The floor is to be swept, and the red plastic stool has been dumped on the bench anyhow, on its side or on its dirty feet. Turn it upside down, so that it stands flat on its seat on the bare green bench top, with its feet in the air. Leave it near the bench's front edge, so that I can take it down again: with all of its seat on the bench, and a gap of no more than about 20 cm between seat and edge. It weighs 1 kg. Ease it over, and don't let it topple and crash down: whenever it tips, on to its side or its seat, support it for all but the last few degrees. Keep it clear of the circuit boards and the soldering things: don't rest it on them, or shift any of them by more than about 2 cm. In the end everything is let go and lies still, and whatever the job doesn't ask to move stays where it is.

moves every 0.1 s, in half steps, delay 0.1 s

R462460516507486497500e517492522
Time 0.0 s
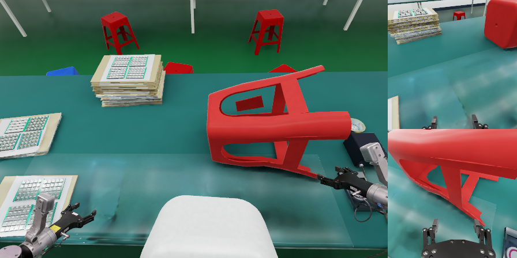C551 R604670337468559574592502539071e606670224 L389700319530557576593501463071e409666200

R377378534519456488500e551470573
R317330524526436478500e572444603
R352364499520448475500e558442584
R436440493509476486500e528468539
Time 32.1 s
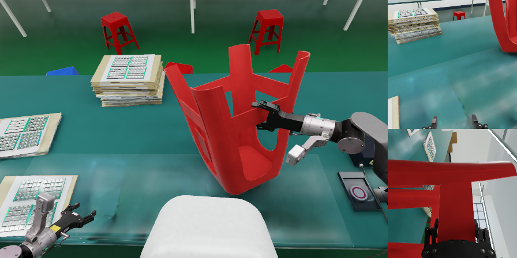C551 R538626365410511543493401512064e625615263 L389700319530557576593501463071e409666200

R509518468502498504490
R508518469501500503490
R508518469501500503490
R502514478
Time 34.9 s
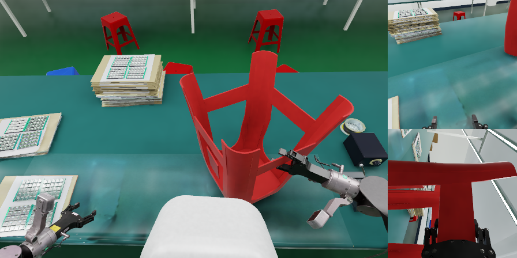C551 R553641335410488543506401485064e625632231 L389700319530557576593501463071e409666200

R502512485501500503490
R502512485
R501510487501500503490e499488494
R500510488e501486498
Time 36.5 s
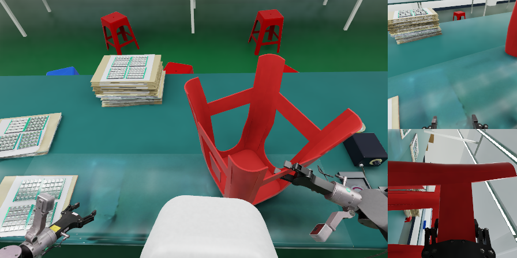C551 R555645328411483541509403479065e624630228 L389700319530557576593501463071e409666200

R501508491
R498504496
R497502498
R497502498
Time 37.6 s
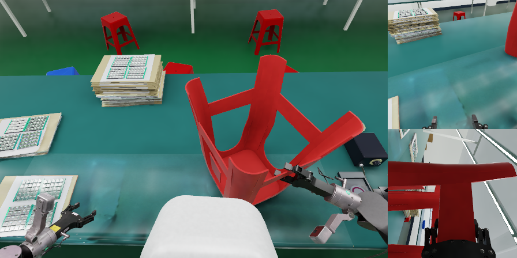C551 R556646327411482542510403479065e624630227 L389700319530557576593501463071e409666200

R499500497499500502507
R498500499500498500505
R501496503
R501496503
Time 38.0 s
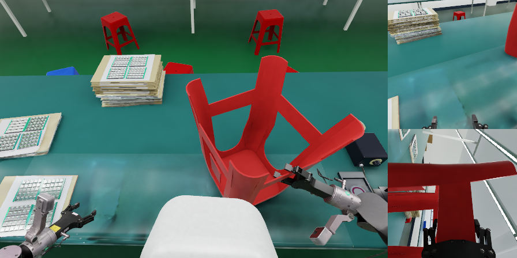C551 R555647327411482541510403480070e624630227 L389700319530557576593501463071e409666200

R502496501
R502496501
R514500497
R523502491
R528504489
R530504490
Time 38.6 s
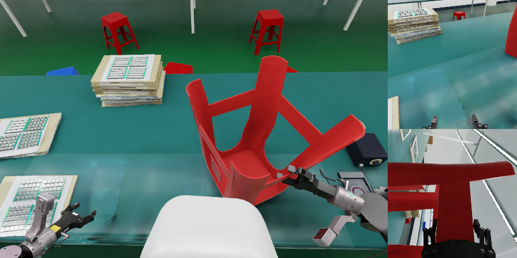C551 R558647325410482540510403479070e624630226 L389700319530557576593501463071e409666200

R530506490
R528508489
R525508490e498486492
R519506493e500484496
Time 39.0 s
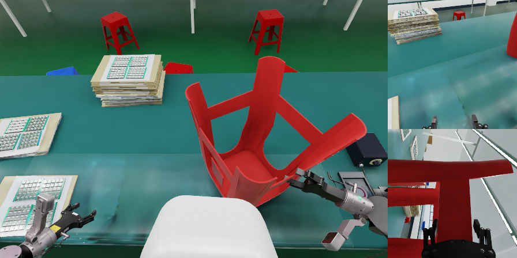C551 R563647323410482540510403479071e623630224 L389700319530557576593501463071e409666200

R517508492
R517508492
R519508493
R519508493
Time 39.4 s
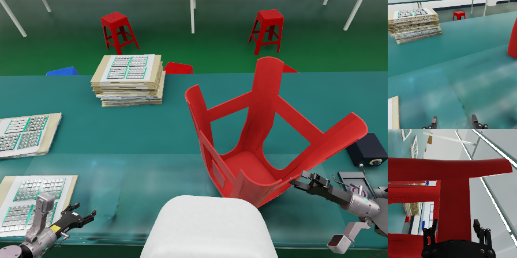C551 R566648322410482540510403478071e623629224 L389700319530557576593501463071e409666200

R516508494
R513506494
R513506494
R513508494e499488497
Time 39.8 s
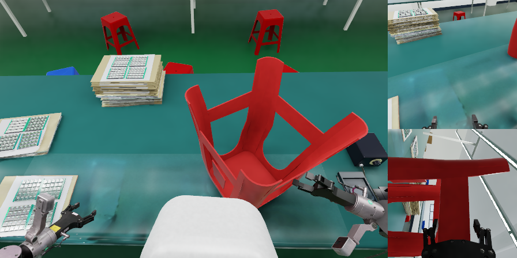C551 R569648321410481540511403478071e623629223 L389700319530557576593501463071e409666200

R510508495e501488498
R508512495
R508510495
R508510495
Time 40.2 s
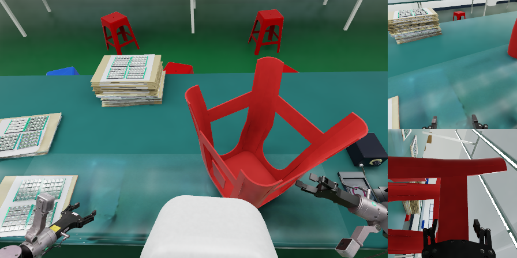C551 R571648320411481541511403478071e623628223 L389700319530557576593501463071e409666200

R508510495
R508510495
R508510495
R509510494
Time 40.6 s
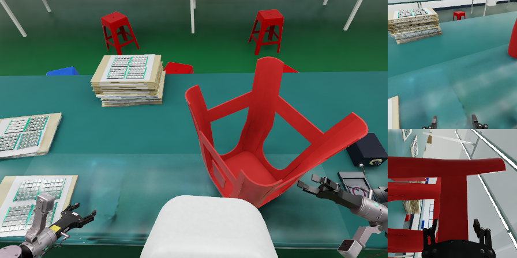C551 R572648319410481540511403478071e623628222 L389700319530557576593501463071e409666200

R510510495
R509510496
R508510495
R505510496
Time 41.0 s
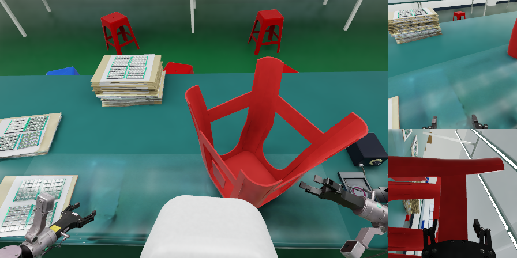C551 R574649319411481540511403478071e622628222 L389700319530557576593501463071e409666200

R502508497
R501508498
R501508498
R499508497
R499508497
R501508498
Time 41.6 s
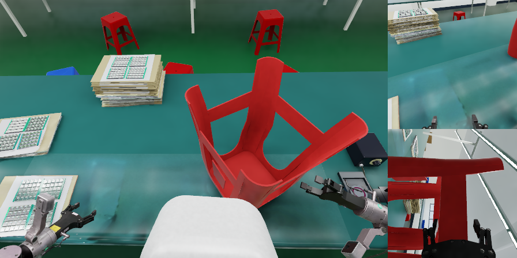C551 R574649318411481541511403478071e622628222 L389700319530557576593501463071e409666200

R500506500
hold
hold
hold
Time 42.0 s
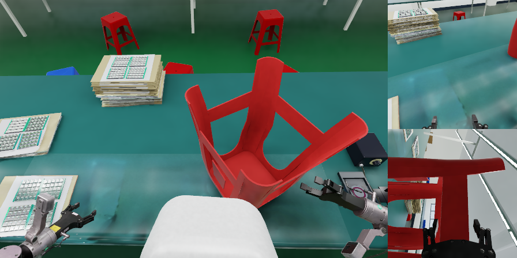C551 R575650318411482541510403479071e622628222 L389700319530557576593501463071e409666200

hold
hold
hold
hold
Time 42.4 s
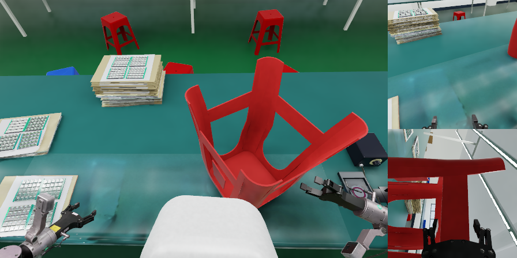C551 R575650318411482541510403479071e622628222 L389700319530557576593501463071e409666200

hold
hold
hold
hold
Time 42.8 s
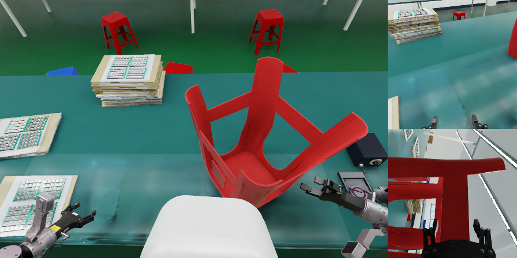C551 R575650318411482541510403479071e622628222 L389700319530557576593501463071e409666200

hold
hold
hold
hold
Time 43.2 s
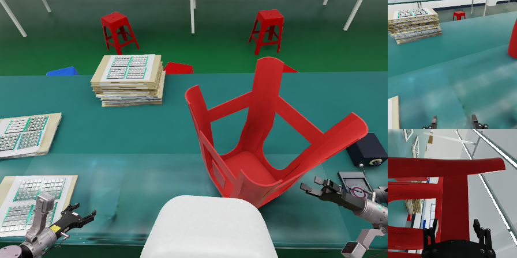C551 R575650318411482541510403479071e622628222 L389700319530557576593501463071e409666200

done
